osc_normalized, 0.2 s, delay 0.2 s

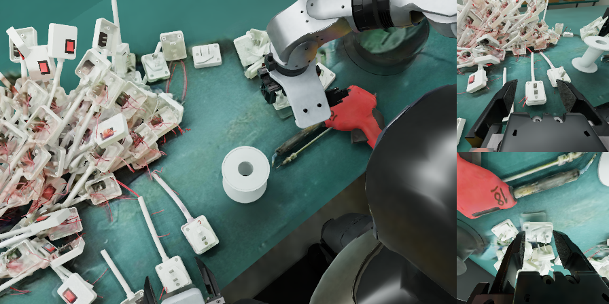R 289 -116 39, 0 -2 -100, 28 96 -2, 43. L 177 176 51, 89 -25 -38, -28 -96 -3, 65. Camera 63 165 770, 27 -20 -94, -62 -78 -1

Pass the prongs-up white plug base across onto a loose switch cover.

[-0.003, 0.028, 0.044, -0.009, -0.016, 0.042, 0.10, 0.026, -0.012, 0.015, 0.002, -0.012, -0.031, -0.61]
